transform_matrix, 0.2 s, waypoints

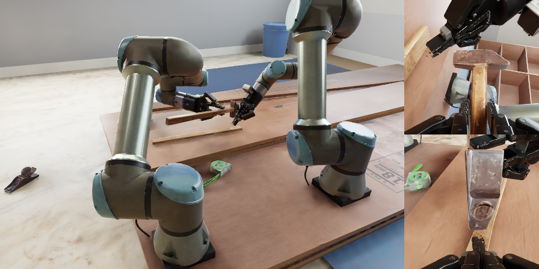R 495 -156 170, -20 75 -63, 97 26 0, 1. L 480 -70 249, -77 -64 -7, 4 -16 99, 25. Camera -509 472 737, 80 -37 -47, -41 -91 0
right matrix: -0.158 0.966 -0.203 0.495 0.606 0.257 0.752 -0.156 0.779 -0.004 -0.627 0.170; gripper: 0.001
left matrix: 0.641 0.037 -0.766 0.480 -0.754 -0.156 -0.638 -0.070 -0.143 0.987 -0.072 0.249; gripper: 0.025

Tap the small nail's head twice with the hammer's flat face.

right matrix: -0.159 0.966 -0.203 0.495 0.608 0.258 0.751 -0.156 0.778 -0.004 -0.628 0.163; gripper: 0.000
left matrix: 0.641 0.037 -0.767 0.481 -0.754 -0.156 -0.638 -0.069 -0.143 0.987 -0.072 0.248; gripper: 0.000
